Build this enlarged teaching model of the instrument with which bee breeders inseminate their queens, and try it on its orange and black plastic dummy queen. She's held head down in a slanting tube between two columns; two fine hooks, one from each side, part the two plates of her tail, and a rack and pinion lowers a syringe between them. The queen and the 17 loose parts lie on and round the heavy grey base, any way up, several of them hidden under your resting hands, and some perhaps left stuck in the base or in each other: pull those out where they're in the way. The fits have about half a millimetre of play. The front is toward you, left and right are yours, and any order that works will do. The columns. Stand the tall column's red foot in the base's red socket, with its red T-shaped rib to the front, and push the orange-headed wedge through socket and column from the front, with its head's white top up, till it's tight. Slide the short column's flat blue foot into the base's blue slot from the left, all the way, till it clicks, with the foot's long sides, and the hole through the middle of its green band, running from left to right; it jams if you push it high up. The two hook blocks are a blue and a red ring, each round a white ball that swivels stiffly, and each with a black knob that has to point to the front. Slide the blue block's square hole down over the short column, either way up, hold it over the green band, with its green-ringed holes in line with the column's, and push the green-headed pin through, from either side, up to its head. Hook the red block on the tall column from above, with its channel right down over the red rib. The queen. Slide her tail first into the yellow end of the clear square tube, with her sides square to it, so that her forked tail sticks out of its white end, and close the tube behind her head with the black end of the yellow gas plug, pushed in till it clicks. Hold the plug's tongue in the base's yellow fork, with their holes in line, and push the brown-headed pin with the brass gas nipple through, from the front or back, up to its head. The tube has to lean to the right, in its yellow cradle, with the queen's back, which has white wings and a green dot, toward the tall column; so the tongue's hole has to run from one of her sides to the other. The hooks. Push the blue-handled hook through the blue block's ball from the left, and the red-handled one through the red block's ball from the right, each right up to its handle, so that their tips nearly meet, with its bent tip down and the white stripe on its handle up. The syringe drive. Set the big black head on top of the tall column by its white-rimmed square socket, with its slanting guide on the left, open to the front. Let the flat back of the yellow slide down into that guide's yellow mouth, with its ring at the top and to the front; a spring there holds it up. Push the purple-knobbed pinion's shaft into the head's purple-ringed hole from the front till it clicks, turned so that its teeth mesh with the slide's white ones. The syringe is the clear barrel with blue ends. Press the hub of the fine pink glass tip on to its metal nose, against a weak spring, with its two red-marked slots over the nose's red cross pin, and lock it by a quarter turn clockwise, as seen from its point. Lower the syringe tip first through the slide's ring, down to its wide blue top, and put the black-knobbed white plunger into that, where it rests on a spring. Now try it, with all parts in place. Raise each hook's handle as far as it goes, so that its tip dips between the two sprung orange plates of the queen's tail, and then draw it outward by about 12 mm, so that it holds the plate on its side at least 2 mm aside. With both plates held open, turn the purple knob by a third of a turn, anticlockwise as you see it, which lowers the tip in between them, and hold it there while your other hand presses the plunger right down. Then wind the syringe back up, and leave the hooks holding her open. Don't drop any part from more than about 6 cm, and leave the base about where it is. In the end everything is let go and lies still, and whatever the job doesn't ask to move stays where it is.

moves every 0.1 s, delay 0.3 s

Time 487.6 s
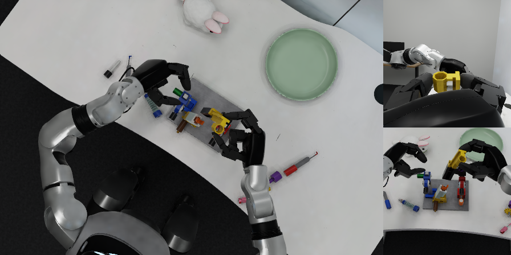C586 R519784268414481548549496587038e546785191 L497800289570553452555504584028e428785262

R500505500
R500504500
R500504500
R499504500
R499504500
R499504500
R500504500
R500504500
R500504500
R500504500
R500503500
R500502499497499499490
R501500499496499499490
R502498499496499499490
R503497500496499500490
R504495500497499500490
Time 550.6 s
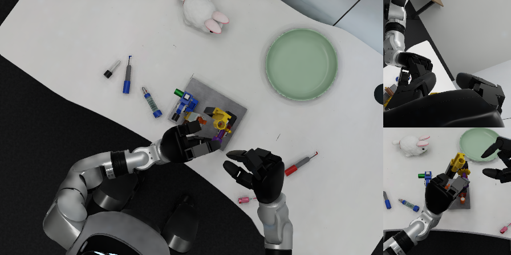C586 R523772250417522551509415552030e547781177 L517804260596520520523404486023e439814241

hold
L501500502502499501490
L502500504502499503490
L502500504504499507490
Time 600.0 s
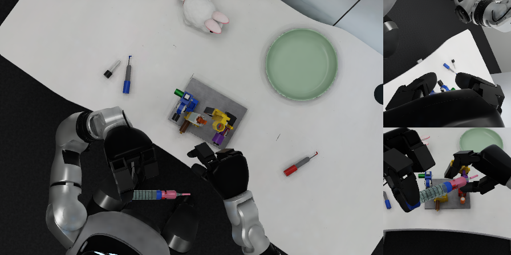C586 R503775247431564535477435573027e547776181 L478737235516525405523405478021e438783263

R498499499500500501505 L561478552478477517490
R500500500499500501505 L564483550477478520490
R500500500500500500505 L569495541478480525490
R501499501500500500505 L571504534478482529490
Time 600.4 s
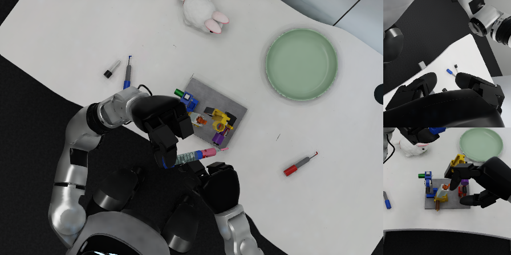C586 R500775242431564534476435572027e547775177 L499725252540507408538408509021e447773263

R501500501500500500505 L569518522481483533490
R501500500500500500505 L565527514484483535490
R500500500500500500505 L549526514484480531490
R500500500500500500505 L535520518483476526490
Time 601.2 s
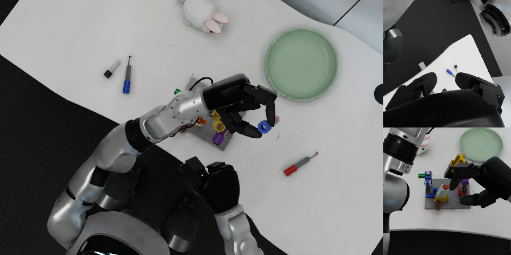C586 R500775242431564534476435572027e547775177 L537732267575507434563462568021e464756253

R500500500500500500505 L488562478501493532490
R500500500500500500505 L487559479504496530490e500516505
R500500500500500500505 L487549487505498524490e501513503
R500500500500500500505 L487538492505498519490
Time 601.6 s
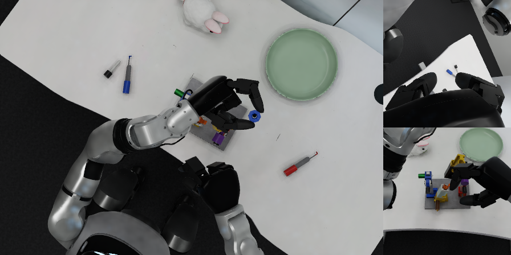C586 R500775242431564534476435573027e547775177 L532744267585522452551485584021e460759256

R500500500500500500505 L491518498504498510490
R500500500500500500505 L496509499501499505490
R500500500500500500505 L499502501
R500500500500500500505
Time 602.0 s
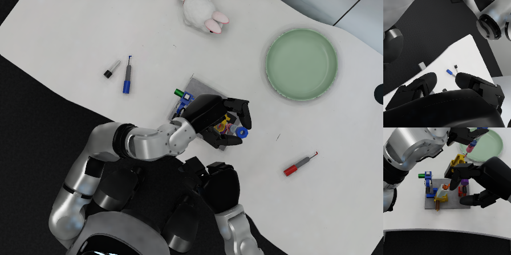C586 R500775242431564534476435573027e547775177 L528759263577545455553493584021e459763258

R500500500500500500505
R500500500500500500505
R500500500500500500505 L502500501
R500500500500500500505 L503500501499498501490
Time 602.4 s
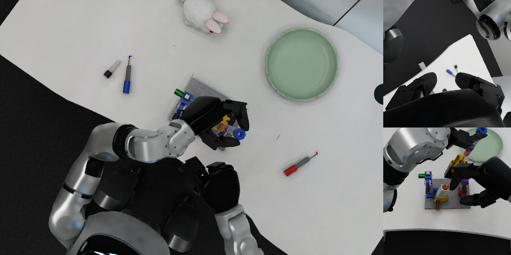C586 R500775242431564534476435573027e547775177 L528759262577546456553493585021e460763258

R500500500500500500505 L502503502
R500500500500500500505 L499506503
R500500500500500500505 L497507503
R500500500500500500505 L497507501e492502505
R500500500500500500505 L497505501e491499504
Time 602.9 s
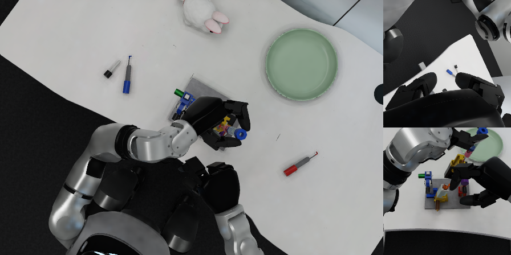C586 R500775242431564534476435573027e547775177 L528761263577547456552496586021e460763258

R500500500500500500505 L498506500
R500500500500500500505 L500505498
R500500500500500500505 L499506500
R500500500500500500505 L499503501
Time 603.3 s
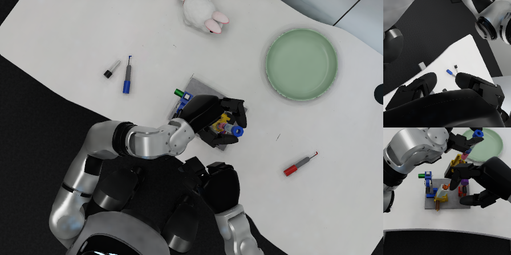C586 R500775242431564534476435573027e547775177 L527764264577547457551495586021e458765259

R500500500500500500505
R500500500500500500505 L499498500
R500500500500500500505 L499498500
R500500500500500500505 L499498500
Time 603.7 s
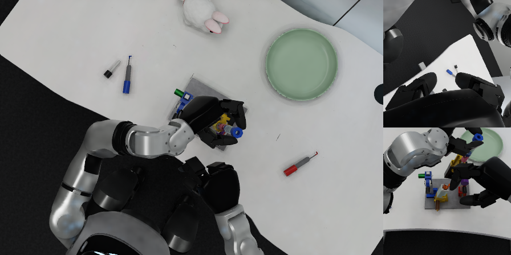C586 R500775242431564534476435573027e547775177 L527766264577547457551495586021e457766259

R500500500500500500505 L500498501
R500500500500500500505
R500500500500500500505
R500500500500500500505
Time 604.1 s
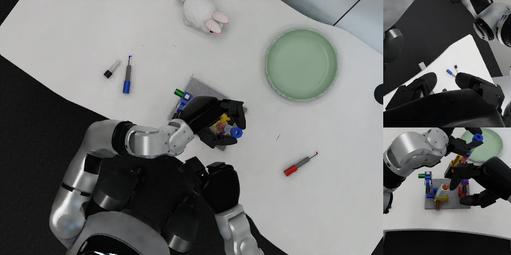C586 R500775242431564534476435572027e547775177 L527766264577547457551495586021e457766259

R500500500500500500505
R500500500500500500505 L499500501
R500500500500500500505 L499501501501501500490
R500500500500500500505 L498504501
R500500500500500500505 L498509501
R500500500500500500505 L498511501
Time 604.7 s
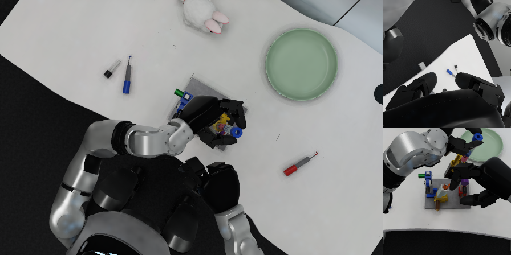C586 R500775242431564534476435572027e547775177 L526765264577546456552495586021e457767260

R500500500500500500505 L498509501
R500500500500500500505 L499507501
R500500500500500500505 L499507501
R500500500500500500505 L498508501e494501502
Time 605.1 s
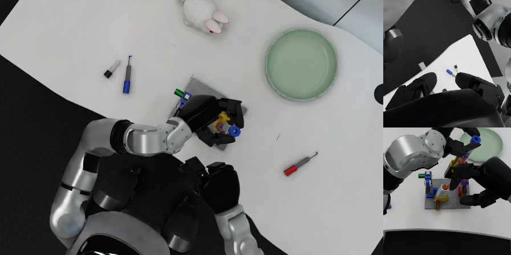C586 R500775242431564534476435572027e547775177 L526768265577547456552495585021e455768260

R500500500500500500505 L498508501e494500502
R500500500500500500505 L499506498
R500500500500500500505 L501503497
R500500500500500500505 L500502498
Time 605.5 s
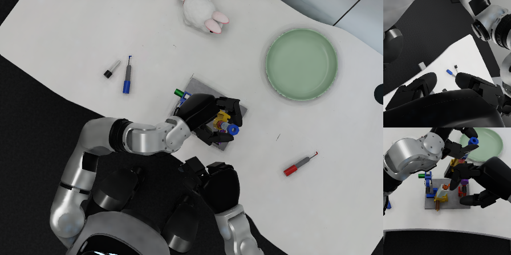C586 R500775242431564534476435572027e547775177 L525770266577547457552494585021e454769261

R500500500500500500505 L500502498
R500500500500500500505 L500501498
R500500500500500500505
R500500500500500500505
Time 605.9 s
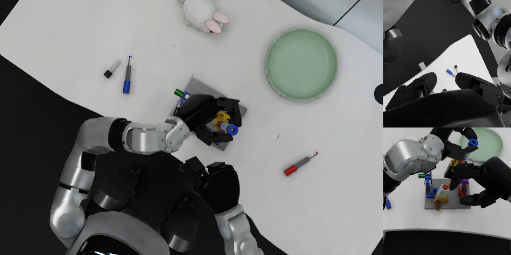C586 R500775242431564534476435572027e547775177 L525771265577547457552494585021e453769261

R500500500500500500505
R500500500500500500505
R500500500500500500505 L499504500500498500490
R500500500500500500505 L498508501501497500490
R500500500500500500505 L498509501501496499490
R500500500500500500505 L498508501502496499490
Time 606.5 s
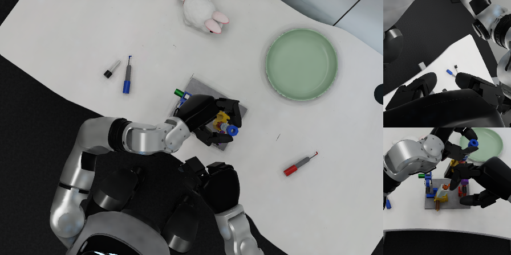C586 R500775242431564534476435572027e547775177 L525771265577547457552494585021e453770261

R500500500500500500505 L498507501501496499490
R500500500500500500505 L498506500501496499490
R500500500500500500505 L498505500501497499490
R500500500500500500505 L498506500500501501490
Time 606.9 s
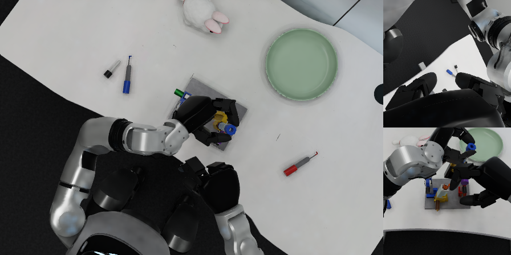C586 R500775242431564534476435572027e547775177 L524775266579547462547492588021e453773262

R500500500500500500505 L498506500499504502490
R500500500500500500505 L499507502499506503490
R500500500500500500505 L500505502499506502490
R500500500500500500505 L500503503498508502490
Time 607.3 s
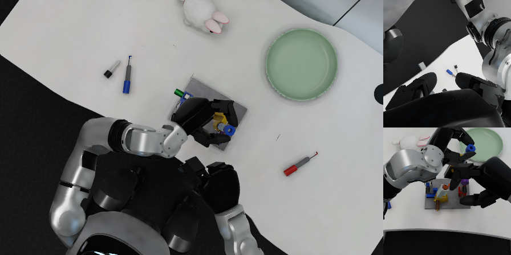C586 R500775242431564534476435572027e547775177 L523776265580546461547492588021e452774262

R500500500500500500505 L500501502498511501490
R500500500500500500505 L500501503501502499490
R500500500500500500505 L500501502504492498490
R500500500500500500505 L500499500503492498490
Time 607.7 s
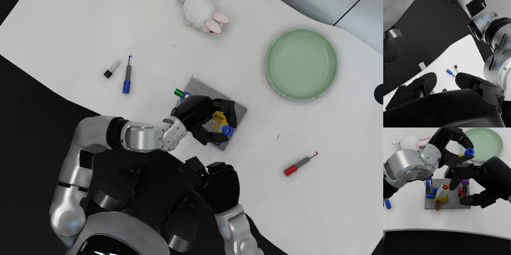C586 R500775242431564534476435572027e547775177 L523778266573547451556497582021e450774262

R500500500500500500505 L499498500501496499490
R500500500500500500505 L499498501
R500500500500500500505 L500498501
R500500500500500500505 L500498500
